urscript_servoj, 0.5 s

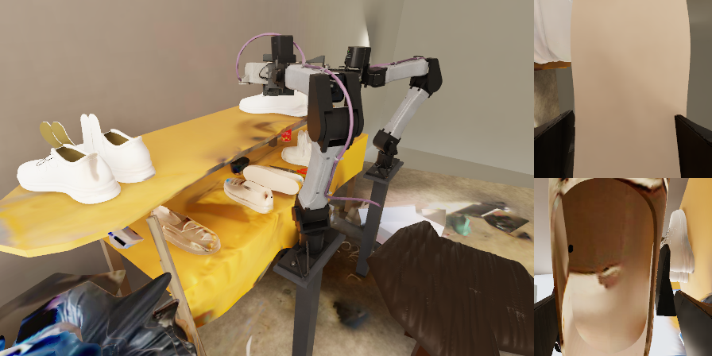R joints 56 60 52 8 26 98, 249 -21 448, 87 49 2, -5 12 -99, 86. L joints -37 74 72 -9 13 -86, 292 0 448, 63 -76 -17, 9 -14 99, 73. Camera -270 870 615, 53 -71 -47, -80 -60 0
servoj([0.9743, 1.0421, 0.9157, 0.1406, 0.4602, 1.7027]) # right
rq_move(3) # right
servoj([-0.6502, 1.2861, 1.2639, -0.1521, 0.2212, -1.5053]) # left
rq_move(42) # left

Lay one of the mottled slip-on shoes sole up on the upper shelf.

servoj([1.1274, 0.7166, 0.7780, -0.0355, 0.6213, 1.6961]) # right
rq_move(0) # right
servoj([-0.6455, 1.2808, 1.2609, -0.1597, 0.2221, -1.4935]) # left
rq_move(163) # left
